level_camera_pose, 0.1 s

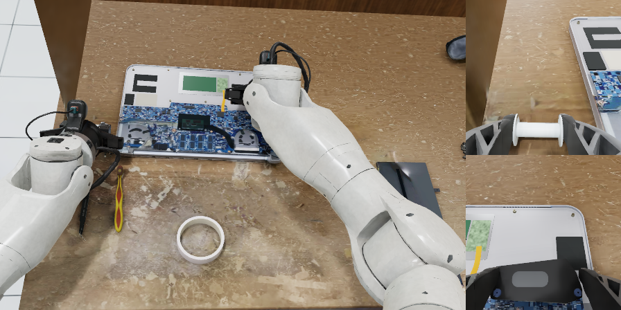R 129 795 673, 1 75 66, 100 0 -1, 68. L -200 831 603, 4 59 80, 100 0 -4, 33. Camera 850, 8 83 55, 100 -10 0
R532699418501575566600500499068 L450708401504559580600500496033

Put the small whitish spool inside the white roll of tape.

R531698419501575566600500500052 L450708401504559580600500496014
